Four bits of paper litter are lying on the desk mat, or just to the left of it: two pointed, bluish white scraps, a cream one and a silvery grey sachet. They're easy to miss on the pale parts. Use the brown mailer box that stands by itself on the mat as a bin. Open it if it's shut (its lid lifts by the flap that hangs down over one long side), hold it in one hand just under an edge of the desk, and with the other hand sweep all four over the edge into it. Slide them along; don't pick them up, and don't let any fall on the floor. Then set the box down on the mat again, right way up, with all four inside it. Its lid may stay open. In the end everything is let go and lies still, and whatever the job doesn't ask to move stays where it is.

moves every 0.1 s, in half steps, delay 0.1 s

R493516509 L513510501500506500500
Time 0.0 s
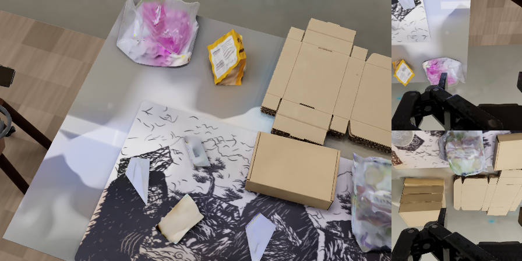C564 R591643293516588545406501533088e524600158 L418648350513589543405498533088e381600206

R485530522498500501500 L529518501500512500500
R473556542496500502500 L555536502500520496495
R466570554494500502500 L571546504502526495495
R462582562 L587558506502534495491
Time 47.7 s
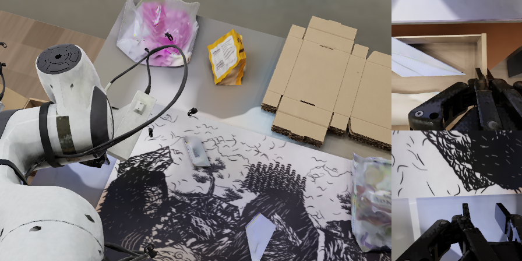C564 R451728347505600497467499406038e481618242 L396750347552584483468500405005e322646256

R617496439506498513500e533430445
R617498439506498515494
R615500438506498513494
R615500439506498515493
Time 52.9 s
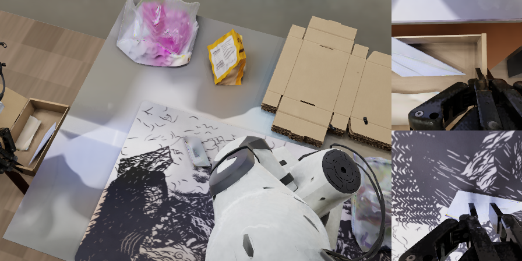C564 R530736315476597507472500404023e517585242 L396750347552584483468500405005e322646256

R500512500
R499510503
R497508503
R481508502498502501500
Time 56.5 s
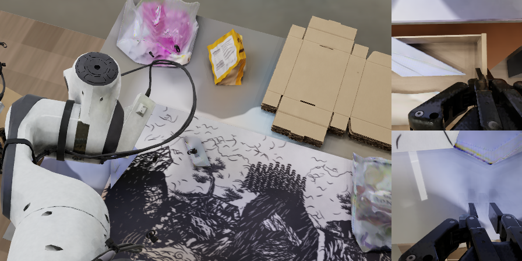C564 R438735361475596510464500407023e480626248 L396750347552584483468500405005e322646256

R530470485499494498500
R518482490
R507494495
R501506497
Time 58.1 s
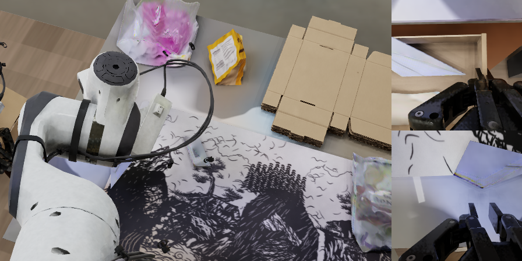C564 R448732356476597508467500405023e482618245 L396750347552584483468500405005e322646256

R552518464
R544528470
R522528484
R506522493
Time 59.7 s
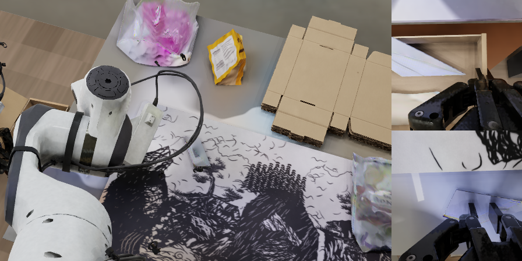C564 R440739357476597509467500405023e479625246 L396750347552584483468500405005e322646256

R433510527
R434510528
R416510538
R393512546
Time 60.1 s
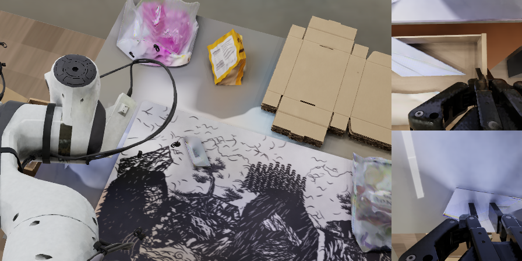C564 R426739362476597509467500405023e478635251 L396750347552584483468500405005e322646256

R385494545504500515500
R394476541509500531500
R432460529509500531500
R454452515507500521500
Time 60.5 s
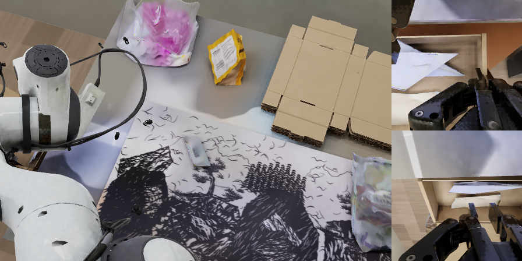C564 R405736371464592513467500406023e481646260 L396750347552584483468500405005e322646256

R481472506502500510500
R494490502
R503504501
hold
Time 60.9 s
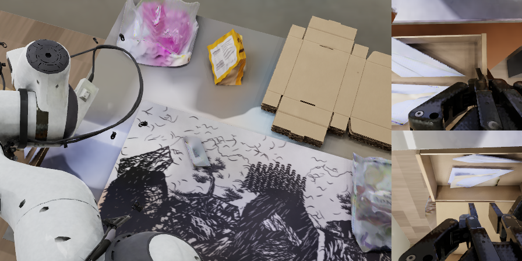C564 R401732372458590514467499405023e481645261 L396750347552584483468500405005e322646256

hold
hold
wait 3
R524492496
R549486492
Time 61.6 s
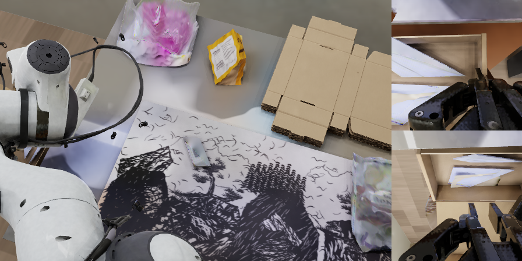C564 R401732372458590514467499405023e482645261 L396750347552584483468500405005e322646256

R586480483
R603476475
R618482475501498497500
R620484476501494497500
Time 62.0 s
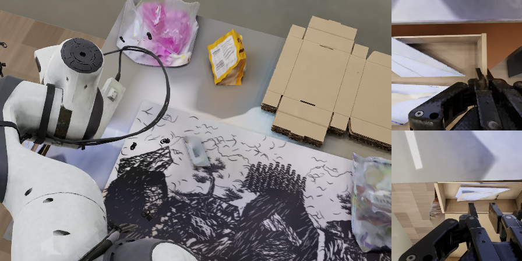C564 R419728370458590514468500405023e482631255 L396750347552584483468500405005e322646256

R620490476501484491500
R622496476500474485500
R620498475498472481505e508472488
R620502475499474483505e505478487
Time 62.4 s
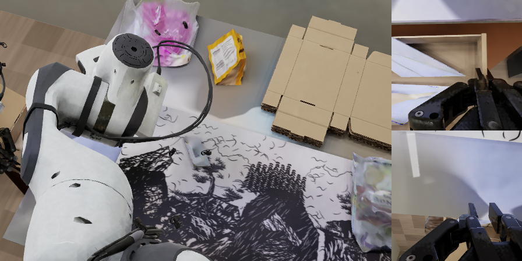C564 R441726366462592510479502402023e485620252 L396750347552584483468500405005e322646256

R620504475499474483507
R620504476499474483500
R619500479499474483505
R621502478499474483500
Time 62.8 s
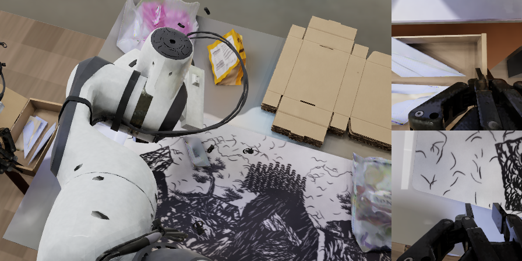C564 R469727362475597503502503400031e487615251 L396750347552584483468500405005e322646256

R619504477499472483500
R619504477499472483500
R619502479499474483505
R620502476499474483505
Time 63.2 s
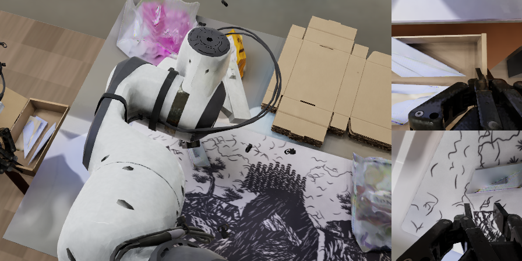C564 R494729358487599499523502403034e490612251 L396750347552584483468500405005e322646256

R570500485500486489500e496500495
R519498494e493504494
R489496500
hold
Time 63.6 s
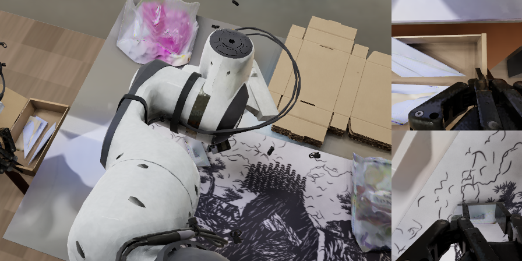C564 R506729355494600498532500405039e490611251 L396750347552584483468500405005e322646256

R507498501
hold
R496500500
hold
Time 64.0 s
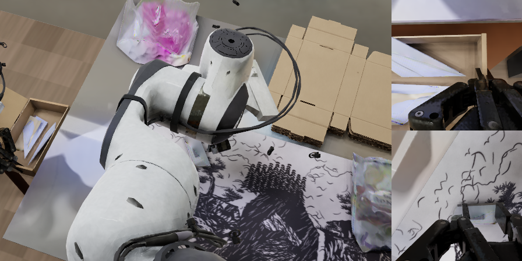C564 R506729355494600497532500405039e490612251 L396750347552584483468500405005e322646256

hold
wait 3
R511528504504502485500
R519554509509506470500
R511556504509504475500
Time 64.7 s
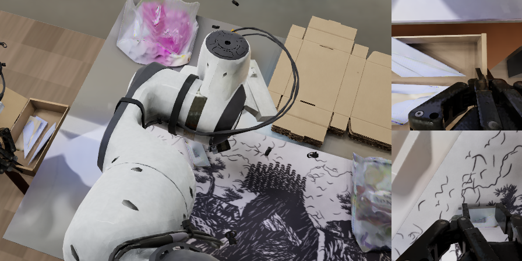C564 R508731356500600499530499405039e488613251 L396750347552584483468500405005e322646256

R496536500503500492500
R496504502
R501500502
R477506492
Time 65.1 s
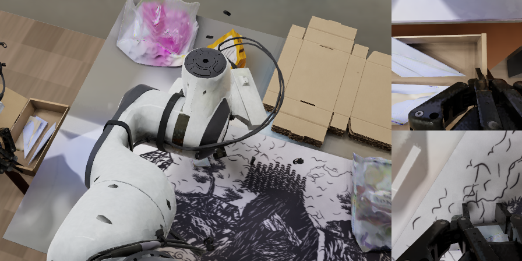C564 R508738357507600502529500404039e483620250 L396750347552584483468500405005e322646256

R464506487
R458502488502506499500
R458500488500514500500
R444500485500520500500
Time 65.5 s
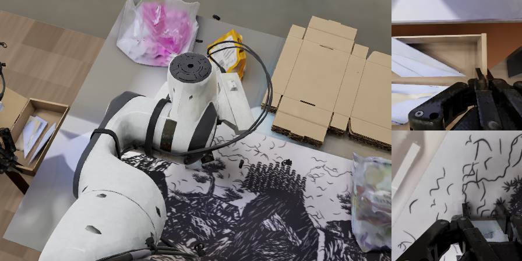C564 R501739354506600502526500403039e482621247 L396750347552584483468500405005e322646256

R429500483499526498500
R422498486501526497500
R424498489499524498500
R428498494500522500500
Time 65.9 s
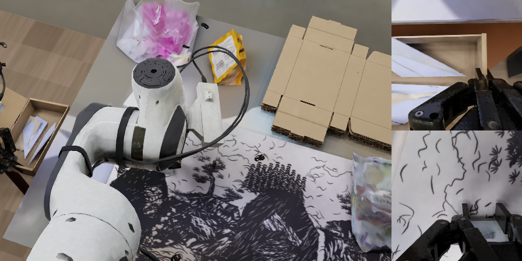C564 R486739351507600501508500400039e478623243 L396750347552584483468500405005e322646256

R428498499500522500500
R425500502499520498500
R423502503499518498500
R425500508499518498500
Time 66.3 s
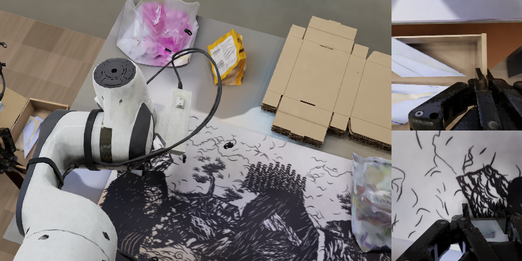C564 R470739351507600499492500400039e476627241 L396750347552584483468500405005e322646256

R426500510500518500500
R423502514500516500500
R424504515500514500500
R425504519499512498500
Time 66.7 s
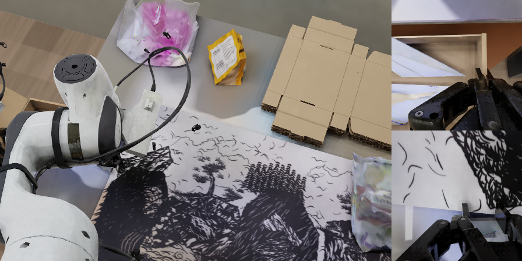C564 R454739352506600499480500402039e475633243 L396750347552584483468500405005e322646256

R424500522499512498500
R425498524499512498500
R425498524500512500500
R426498525500510500500
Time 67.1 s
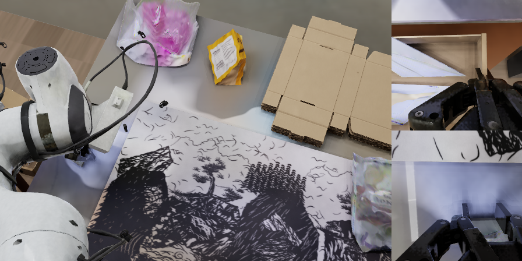C564 R438740356507600498471500404039e476641250 L396750347552584483468500405005e322646256

R425498528500506500500
R427496532501502508500
R428494531504502515500
R432490529511502535500
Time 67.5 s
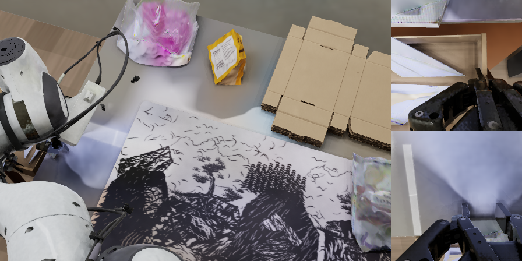C564 R423739361503600499468500405039e480649259 L396750347552584483468500405005e322646256

R430486524518500547500
R464468511515500539500
R492446497508500525500
R501454497503500512500
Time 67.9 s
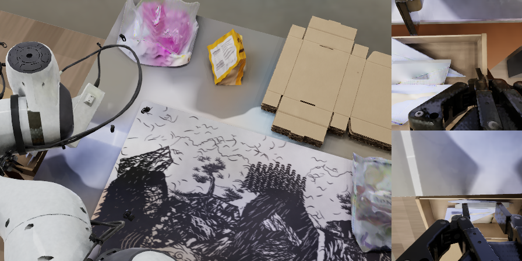C564 R412735365477597508467500406039e479645256 L396750347552584483468500405005e322646256

R504484500
R500510500
R497504503
R499492503
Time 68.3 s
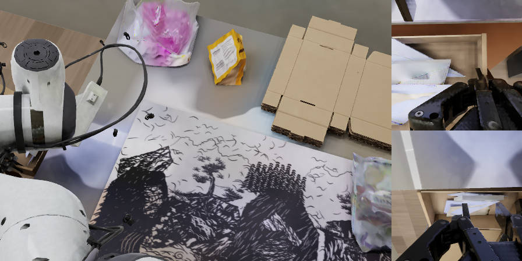C564 R412732365474596509467500406039e478640254 L396750347552584483468500405005e322646256

hold
hold
hold
hold
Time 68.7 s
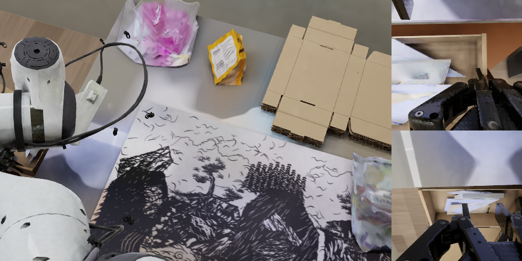C564 R412731365474596509467500406039e478639254 L396750347552584483468500405005e322646256

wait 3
R517488495498502496500
R536476487498504494500
R563454475496506491500
R580442468495508489500
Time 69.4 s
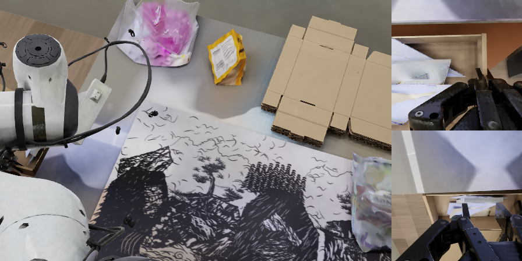C564 R417728364477597509465500406039e478635251 L396750347552584483468500405005e322646256

R595446463495510489500 L493482503504500498495
R599452466496510491500 L483462507506500498495
R603468466497506493500 L484426503504500494495
R604472468498504496500 L491408495499502492495
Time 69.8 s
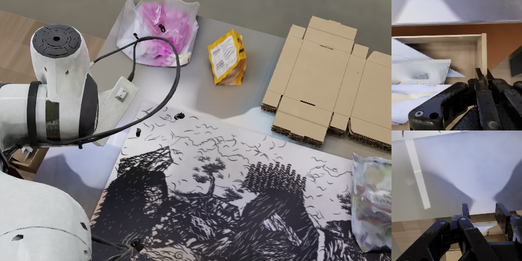C564 R436718358484598507459500409039e479622242 L394744348553583485468503405005e323645253

R607480469499504498500 L502396495496502491495
R609484470 L506400498497502493495
R607488469499504498500 L532422488492502477495
R606488472e513468468 L558444477487502464495
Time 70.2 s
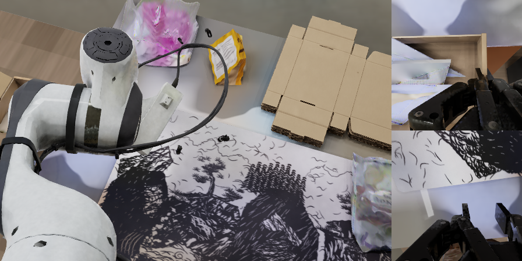C564 R459714352486599506457500410039e482612235 L395724348559579483468503405005e324641248

R606486472499504498506e512472473 L580468472485502454495e493542503
R603486471499504498506 L585476474485502454495e493540509
R603486471499504498506 L588482473488502466495
R604484473 L589486475492500477495
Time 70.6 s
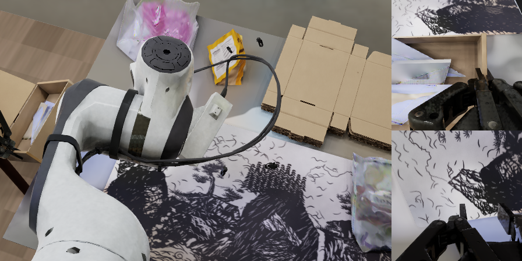C564 R481712346488599506454500411045e485605230 L411717341579556474467503406005e323647247

R606486472499504498500 L596496470499498492495
R606486472 L599504468e499476518
R604486475499504498500 L599514468508498518495e501434537
R604486473 L596524470511498536495
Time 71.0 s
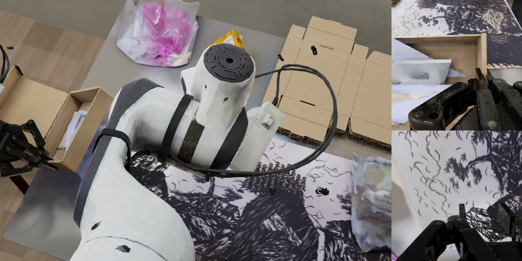C564 R503710340490599505451500413046e490599228 L431716335582551474468503405005e323648251

R604484473501504497500 L597524471515498546495
R602484474 L597524471514498542495
R557490486 L593528473516498541495
R514496498 L594528477516498541495
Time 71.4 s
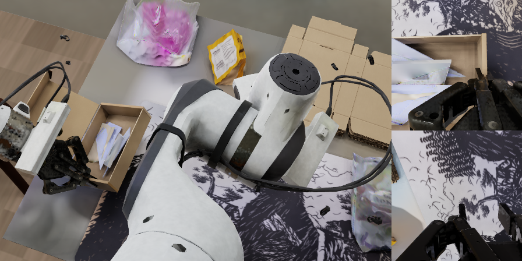C564 R524708335491599505449500414046e494595227 L450721327563575481468503405005e329626269

R492496506 L596526476516498541495
R499498503 L592528480516498541495
R503496503 L561538491511498526495
L537550499505498511495
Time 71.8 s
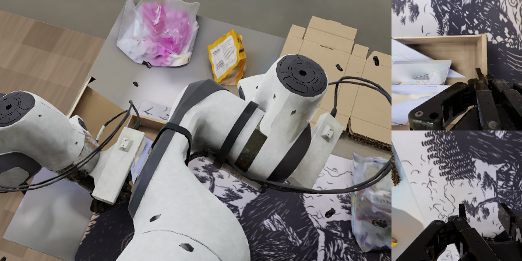C564 R525707335491599505449500414046e495595227 L468727321538592490467503406005e355601299

L504542505
L497524503e540492518
L502506504e544476501
L501506502
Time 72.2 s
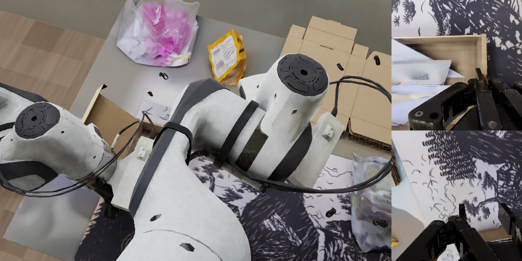C564 R525707335491599506449500414046e495595227 L471734321537592490468502405005e369597309

L504504500
hold
L500502504
L498502505
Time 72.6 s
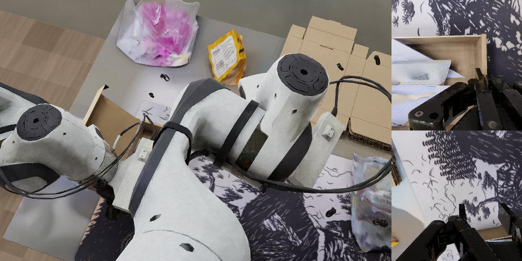C564 R525707335491599506449500414046e494595227 L471734321537593490468503405005e375594309

L497502503
L499500503
hold
hold
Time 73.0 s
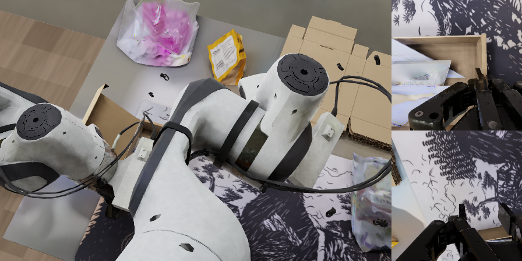C564 R525707335491599506449500414046e494595227 L471735321536593491468503405005e374594309

L500500500500500500523
L500500500500500500523
L500498500500500500521e519486494
L502496499500500500512e522484491
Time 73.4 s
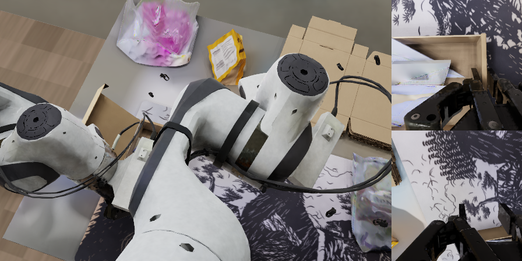C564 R525707335491599506449500414046e494595227 L471735321536593490468503405020e374594308

L492472501
L482450503
L463434501
L460430489
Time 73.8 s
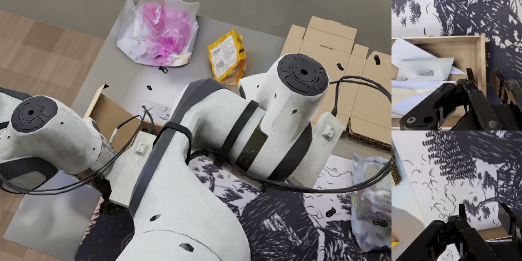C564 R525707335491599506449500414046e494595227 L469728322536593491468503405028e368593300

L462432468500500500517
L460438458501500502517
L475466467500500500514
L493488488499500498505
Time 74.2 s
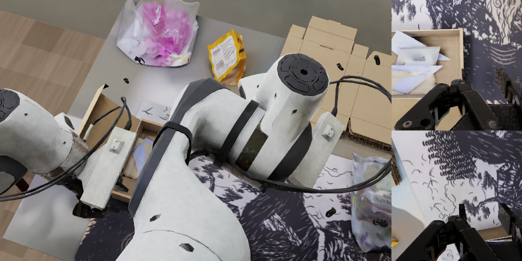C564 R525707335491599506449500414046e494595227 L461715317536593492468504405043e347599280

L506504499
L508502499
hold
hold
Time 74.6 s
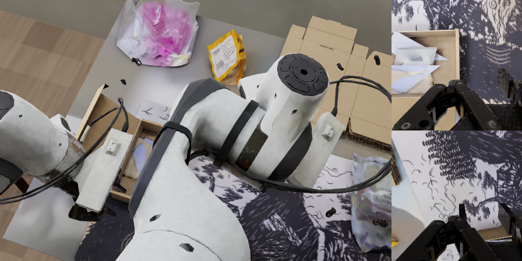C564 R525707335491599506449500414046e494595227 L461715316536593491468504405045e345600277

hold
hold
hold
hold
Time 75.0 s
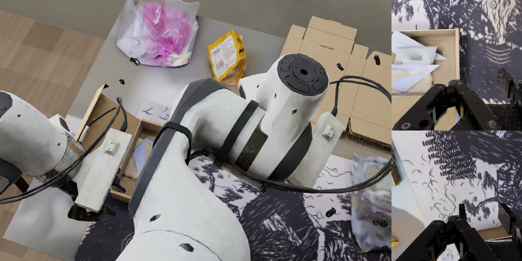C564 R525707335491599506449500414046e494595227 L461715316537593491468504405045e345600276

hold
hold
hold
hold
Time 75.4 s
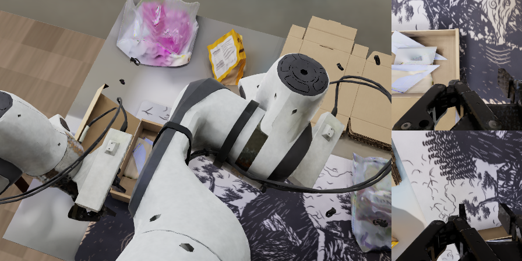C564 R525707335491599506449500414046e494595227 L461715316537593491468504405045e345600276

hold
hold
hold
hold
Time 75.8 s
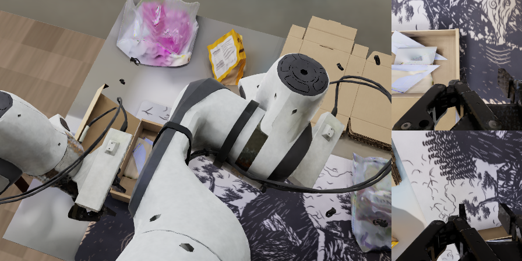C564 R525707335491599506449500414046e494595227 L461715316537593491468504405045e345600276

hold
hold
hold
hold
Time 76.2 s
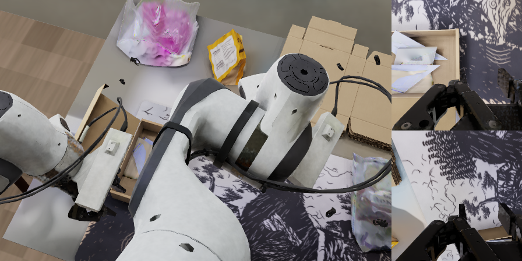C564 R525707335491599506449500414046e494595227 L461715316537593491468504405045e345600276

done
